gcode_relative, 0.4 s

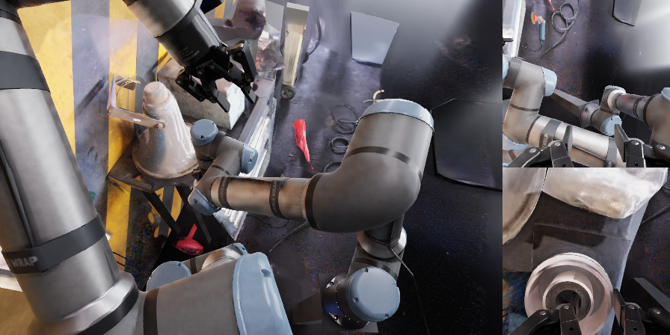R 369 191 942, 0 0 -100, 0 -100 0, 43. L 272 82 1462, -6 -51 -86, -9 -85 51, 53. Camera -85 48 1814, 52 1 -85, 3 -100 0

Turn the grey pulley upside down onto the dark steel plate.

T1 G91 G1 X0.2 Y0.6 Z0.2 A0.0 B0.0 C0.0 S56.2
T2 G91 G1 X0.0 Y0.0 Z0.0 A0.0 B0.0 C0.0 S53.6
